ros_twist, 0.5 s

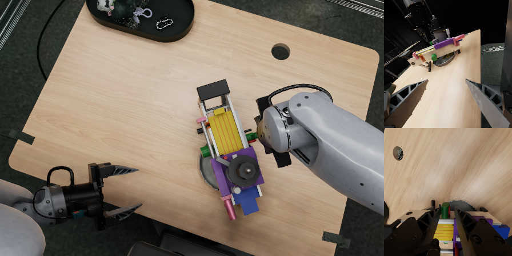R 362 -47 107, 14 10 -98, -79 -59 -18, 25. L 170 183 63, 55 -74 -39, -81 -36 -46, 77. Camera 93 23 937, 27 9 -96, 33 -95 0

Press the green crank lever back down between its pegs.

right_twist: {linear: {x: -0.007, y: -0.005, z: -0.004}, angular: {x: 0.00, y: 0.00, z: 0.00}}
right_gripper: {position: 0.024}
left_twist: {linear: {x: 0.000, y: 0.000, z: 0.000}, angular: {x: 0.00, y: 0.00, z: 0.00}}
left_gripper: {position: 0.078}
